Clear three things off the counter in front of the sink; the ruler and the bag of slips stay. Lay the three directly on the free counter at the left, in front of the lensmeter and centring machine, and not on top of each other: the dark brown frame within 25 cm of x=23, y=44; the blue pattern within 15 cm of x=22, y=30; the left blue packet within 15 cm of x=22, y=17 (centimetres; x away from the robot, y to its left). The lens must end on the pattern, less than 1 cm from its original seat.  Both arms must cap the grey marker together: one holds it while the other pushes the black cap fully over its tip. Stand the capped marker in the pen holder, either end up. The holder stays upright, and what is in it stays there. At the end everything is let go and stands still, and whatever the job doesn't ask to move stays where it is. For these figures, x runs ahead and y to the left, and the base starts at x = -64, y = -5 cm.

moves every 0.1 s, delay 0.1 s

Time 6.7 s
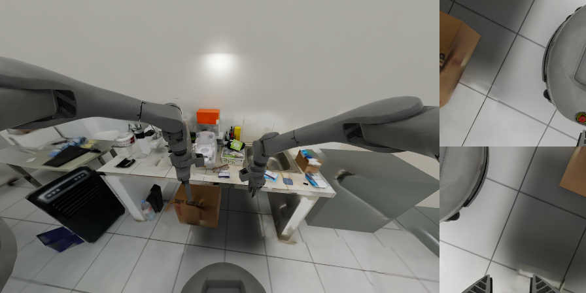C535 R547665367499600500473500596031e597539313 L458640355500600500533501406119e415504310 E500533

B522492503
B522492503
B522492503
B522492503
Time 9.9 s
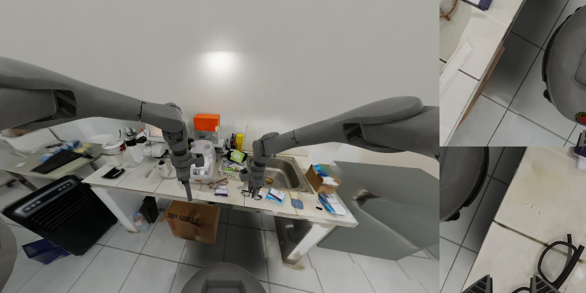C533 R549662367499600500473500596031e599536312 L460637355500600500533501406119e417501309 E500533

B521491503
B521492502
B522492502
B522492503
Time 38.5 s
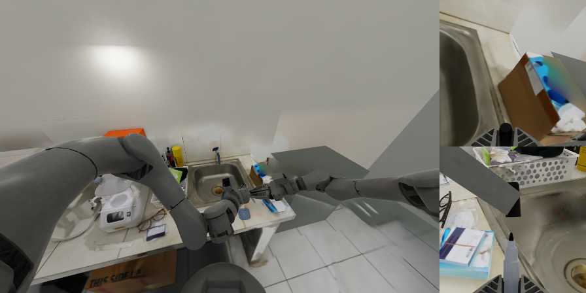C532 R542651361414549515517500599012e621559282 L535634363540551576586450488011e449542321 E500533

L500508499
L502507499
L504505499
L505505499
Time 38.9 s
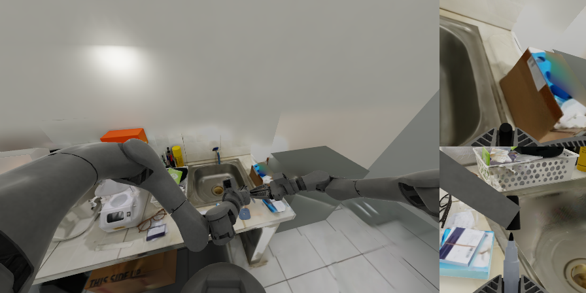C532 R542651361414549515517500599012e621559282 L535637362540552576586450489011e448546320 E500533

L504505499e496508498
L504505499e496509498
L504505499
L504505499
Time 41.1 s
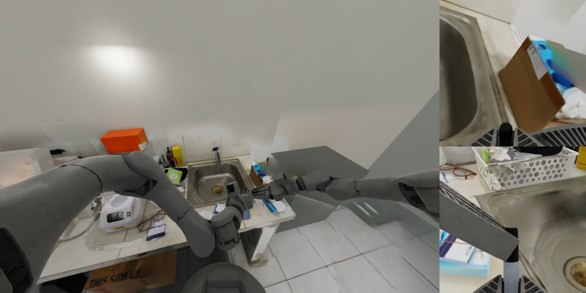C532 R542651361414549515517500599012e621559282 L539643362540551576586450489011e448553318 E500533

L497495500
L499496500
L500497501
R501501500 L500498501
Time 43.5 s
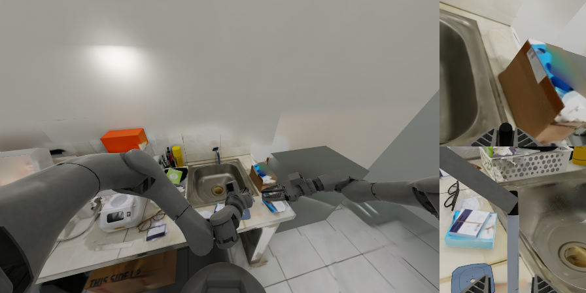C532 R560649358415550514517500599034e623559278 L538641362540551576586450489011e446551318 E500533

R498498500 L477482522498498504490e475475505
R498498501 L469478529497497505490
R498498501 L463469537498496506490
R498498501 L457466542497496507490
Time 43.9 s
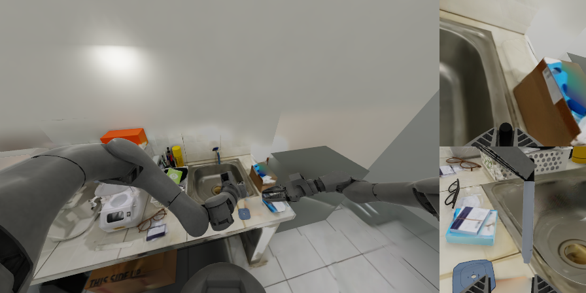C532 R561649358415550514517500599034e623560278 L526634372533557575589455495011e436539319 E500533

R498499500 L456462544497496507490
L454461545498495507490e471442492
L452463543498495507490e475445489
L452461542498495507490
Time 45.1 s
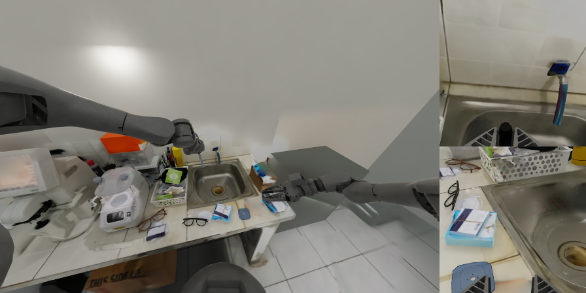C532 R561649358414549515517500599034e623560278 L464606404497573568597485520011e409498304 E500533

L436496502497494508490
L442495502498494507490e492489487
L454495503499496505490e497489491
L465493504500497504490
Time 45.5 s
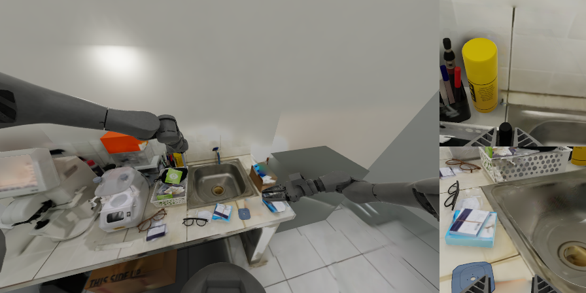C532 R561649358414549515517500599034e623560278 L438606404483575564596497529011e403495298 E500533

L476494503500498503490
L481497502499498502490
L489499501e504493500
L494500500e505493501
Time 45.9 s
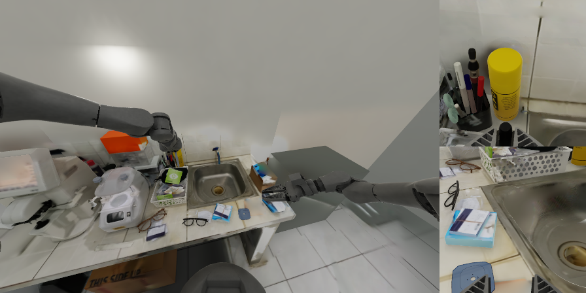C532 R561649358414549515517500599034e623560278 L430606404479575563595500531011e403493296 E500533

L500496503
L500497503
hold
hold
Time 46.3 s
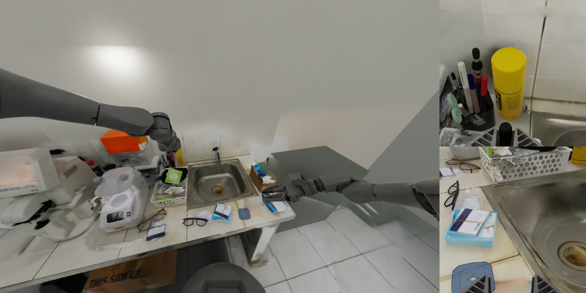C532 R561649358414549515517500599034e623560278 L430605405479575563595500531011e404491296 E500533

hold
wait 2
L496500504501500501490
L492499509502500501490
L485498518504500501490
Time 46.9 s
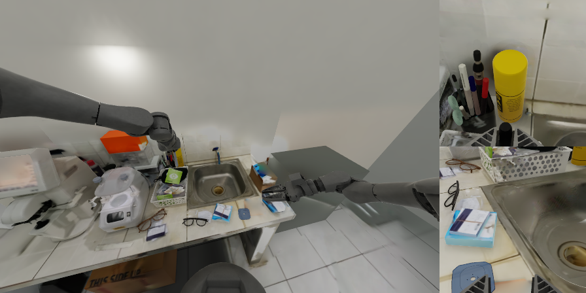C532 R561649358414549515517500599034e623560278 L429605406479574564595500531011e404491297 E500533

L479498523504500502490e506499505
L473498527505500502490e507500506
L473493533507500502490
L471492535507500502490
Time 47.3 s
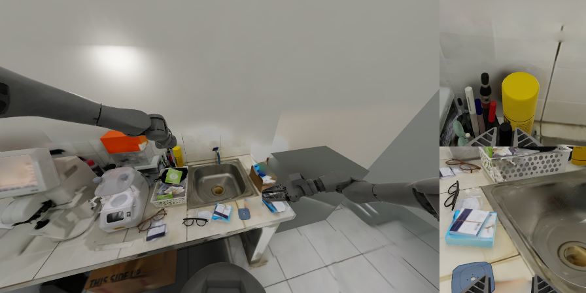C532 R561648358414549515517500599034e623560278 L420603418478568569595500531011e406493299 E500533

L470496533506500503490
L469503531506499503490
L471509530506499503490
L480524520504500502490
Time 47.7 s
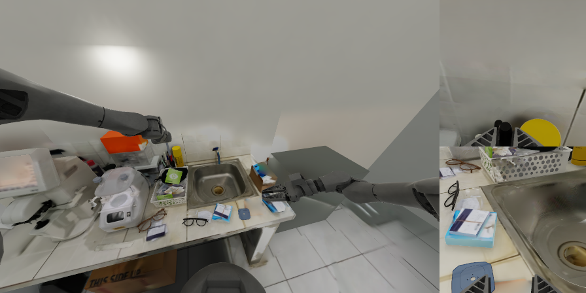C532 R561648358414549515517500599034e623560278 L408603431475561575595500532011e407498303 E500533

L490537511e502531514
L496547503e502535513
L496552498
L498552497
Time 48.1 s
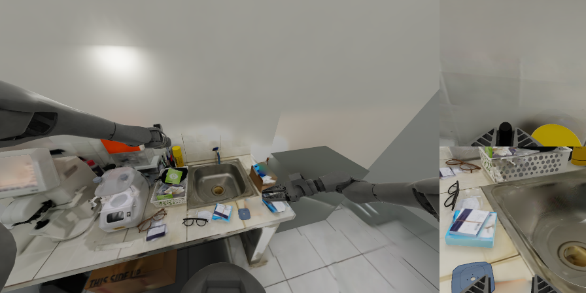C532 R561648358414549515517500599034e623560278 L405618434474560576595500532011e409509308 E500533

L502548499
L501544498
L501540498e505532506
L501532498e503527504
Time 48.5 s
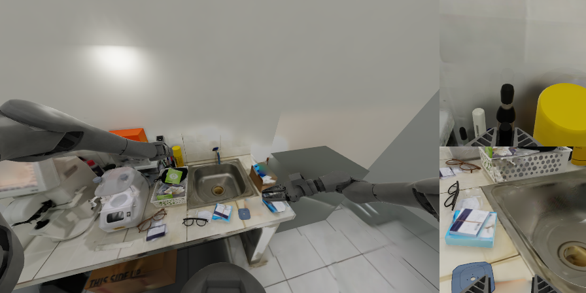C532 R561648358414549515517500599034e623560278 L405633435475559577595500531011e413520312 E500533

L498530495
L500521497
L502514500
L501509500
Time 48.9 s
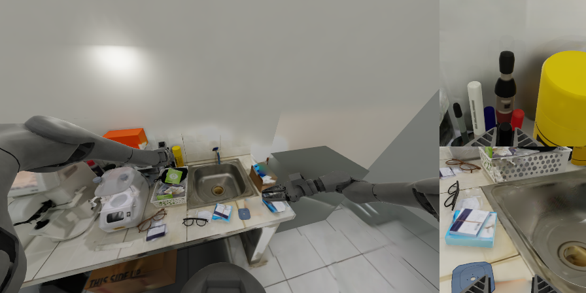C532 R561648358414549515517500599034e623560278 L405641434474560576595501531011e414526313 E500533

L500506500
L501503500
hold
hold
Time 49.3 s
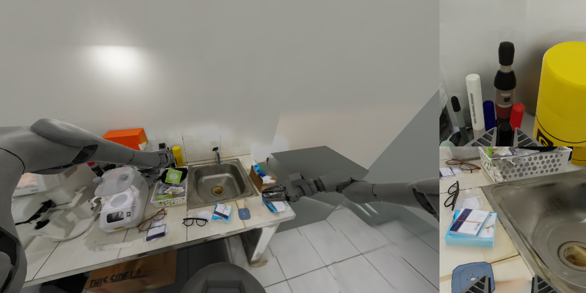C532 R561648358414549515517500599034e623560278 L405643434475560576595500531011e415528314 E500533

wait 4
L500500500500500500514
L500500500500500500511
L500500500500500500509
hold
hold
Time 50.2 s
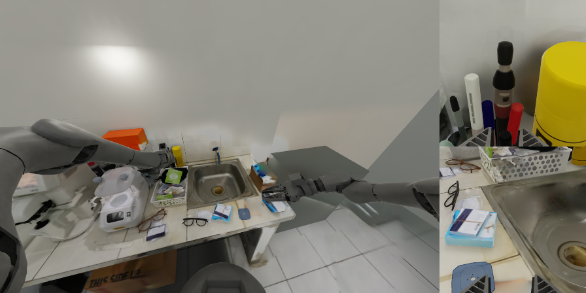C532 R561648358414549515517500599034e623560278 L405643434475560576595500531020e415528314 E500533

hold
hold
hold
L502495493
L504489486
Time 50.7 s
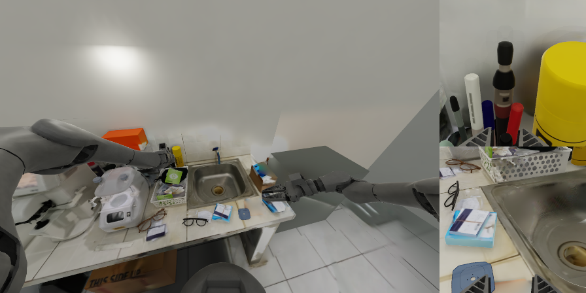C532 R561648358414549515517500599034e623560278 L406643433475560576595500531020e413526313 E500533

L504472485
L504457488
L504442491
L505435492e472463472
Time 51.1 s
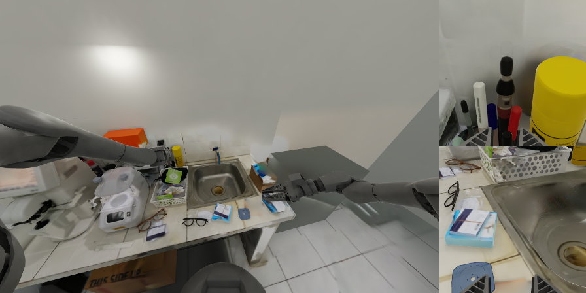C532 R561649358414549514517500599034e623560278 L407629427474560576595501532020e407516308 E500533

L516449485494506506508e481465476
L524472474487512512508
L536491467483518515513
L543499466482521516510
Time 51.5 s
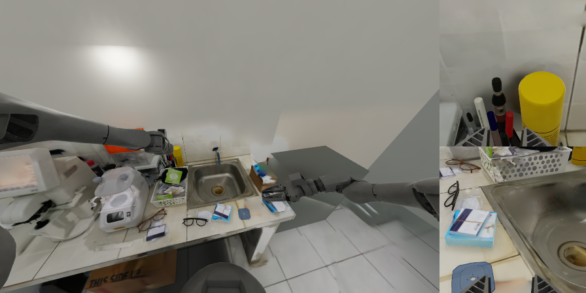C532 R561648358414549514517500599034e623560278 L416617417476568570597516517030e405503302 E500533

L546505464481522517514
L546507463481523516510
L545510462482525515514
L544513461482525514511
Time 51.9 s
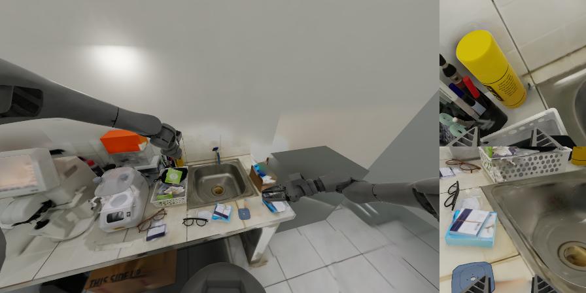C532 R561648358414549514517500599034e623560278 L434620403481580557591536480046e414493305 E500533

L543516461482526513515
L544518462482527512510e530493512
L541521463483527511514e528500512
L538528460483527510510
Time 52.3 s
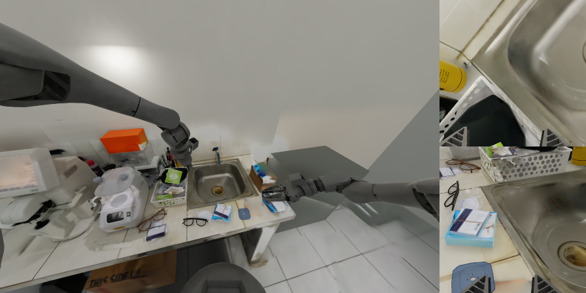C532 R561648358414549514517500599034e623560278 L453627388486589543569539440064e426489309 E500533

L538532459483528508515
L540534461484528507511
L539537461485528506514
L539539461485528505510
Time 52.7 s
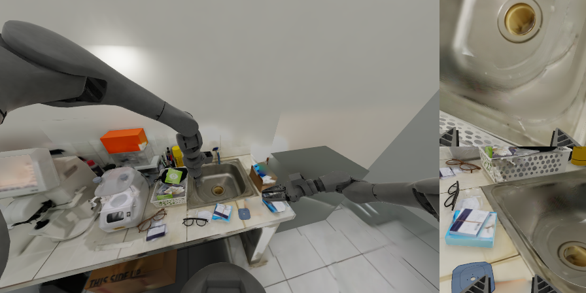C532 R561648358414549514517500599034e623560278 L469640372492596527536528411081e439493314 E500533

L538540462486528503514
L539540463487528501510e526526511
L535537466488525500511e522526509
L532533468489522500507
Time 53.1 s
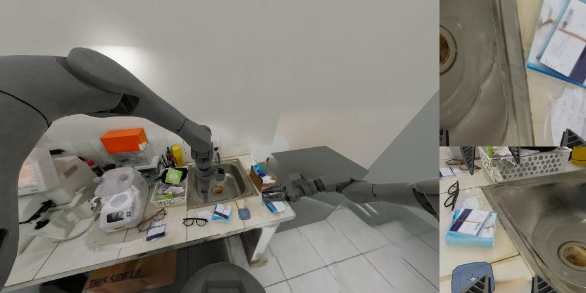C532 R561648358414549514517500599034e623560278 L484655358497599511498511401096e450500318 E500533

L525526476492518500508
L520521481493514499506
L514515487495510499505
L509511491497507499500
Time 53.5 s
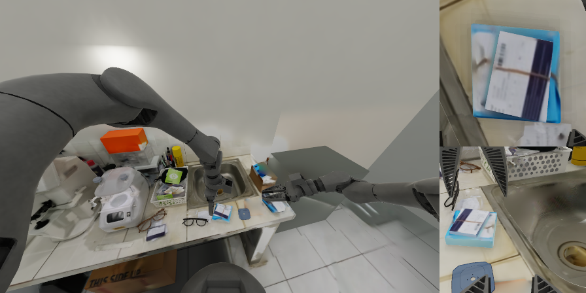C532 R561648358414549514517500599034e623560278 L493663350499600502478501403104e456506320 E500533

L504506496499504500500
L500503499
hold
L498501501
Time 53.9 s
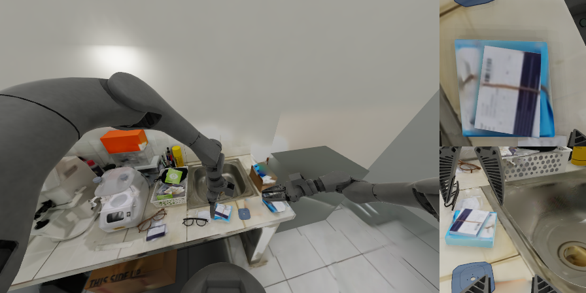C532 R561648358414549514517500599034e623560278 L495664349500600501474501403105e458508320 E500533

L498500501
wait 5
L509503498500497500500
L519505495500495500500
L524514494500495500500
L521521494500495500500
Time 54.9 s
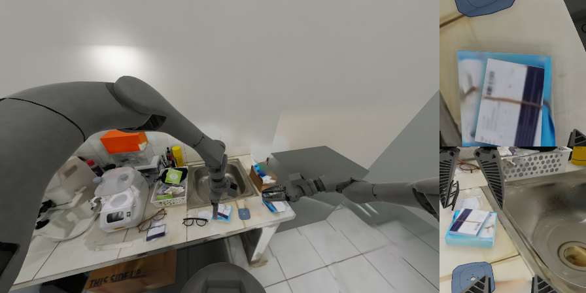C532 R561648358414549514517500599034e623560278 L500667348499600501479501402105e461511320 E500533

L512522495499497500500
L505519496
L501513498
L502508498
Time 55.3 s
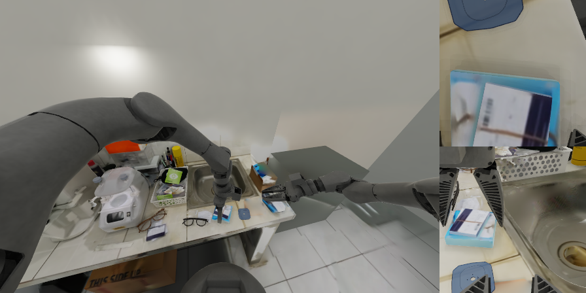C532 R561648358414549514517500599034e623560278 L503674347499600500482500402105e465517320 E500533

L501504499500500500495
L501502500500500500495
L501501501501500500494e496502501
L501500501501500500494e495502501
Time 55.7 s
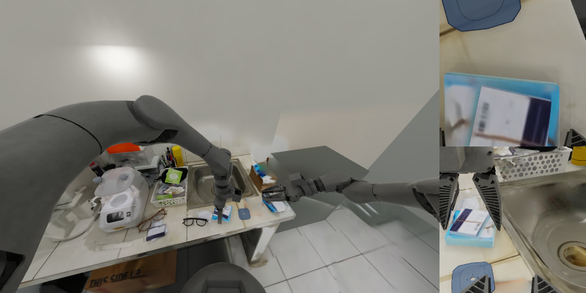C532 R561648358414549514517500599034e623560278 L503674347499600501481500402099e465518320 E500533

L500501498500500500494
L500501498499500499494
L500500499500500499494
L500500499500500500494
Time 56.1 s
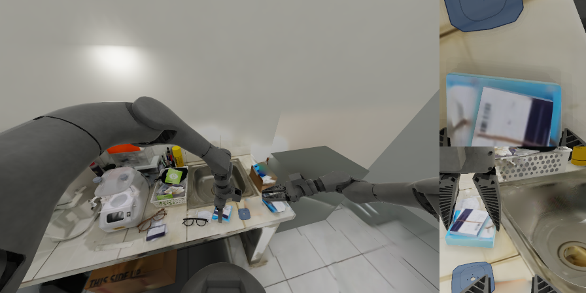C532 R561648358414549514517500599034e623560278 L503675347499600501481500402089e464519321 E500533

L501500499500500500494
L501500500500500500494
L500500501500500500494
L500500501500500500495
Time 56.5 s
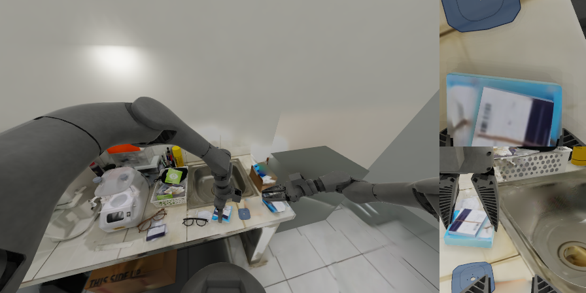C532 R561648358414549514517500599034e623560278 L503675347499600501481500402087e464519321 E500533

L500500501500500500507
hold
hold
hold
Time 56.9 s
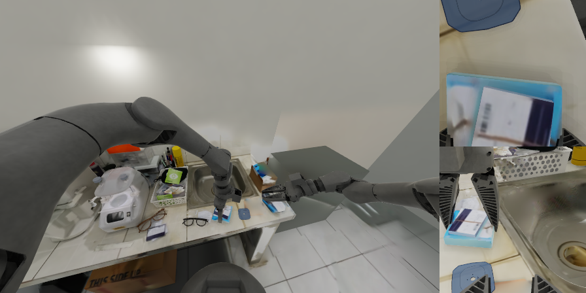C532 R561648358414549514517500599034e624558277 L503675347499600500481500402086e463518321 E500533

hold
R506502498499501496500 L500490500
R512505495498501491500 L500481500
R524506493496502484509 L495471498500503500500
R531505493496502478509 L490465497500506500500
R539505493496503473513 L481474496500518500500
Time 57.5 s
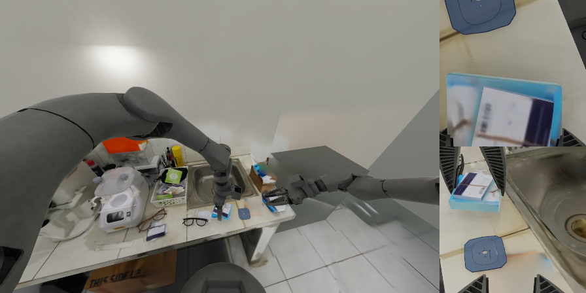C533 R565657351427567510517504598041e625553273 L499668346499600500477500403086e458514320 E500533

R543505493495504470509 L474485495500528500500
R544505492495505469513 L471492490499532499500e477481497
R544506491495505468509 L472493489499532499500e475484497
R539506491496504471511 L470495487499532499500
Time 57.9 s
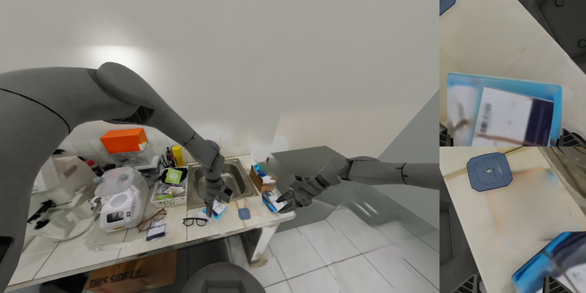C533 R582662345462592505523504597056e629542268 L487665344499600501438500421086e451506318 E500533

R535506491497503474507 L470495487499532499500
R528506492497502479507 L470495487499532499500
R523505493498501483505 L471495488499532499500
R516504496499501488505 L472495487499532499500
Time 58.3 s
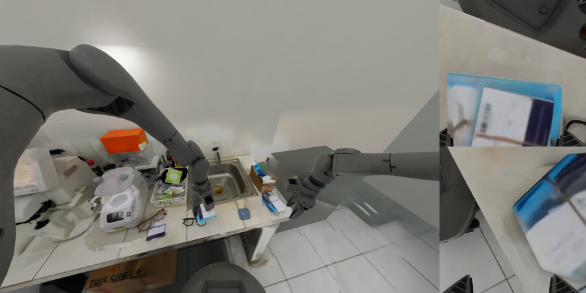C533 R592665341489599502528501596064e628539272 L475664341499600502412500452086e445501317 E500533

R512503497499500491500 L472495487499532499500e482491495
R507502498499500495500 L474495488499529499500e479494496
R502501498 L476497489499524499500
L482497491499519500500
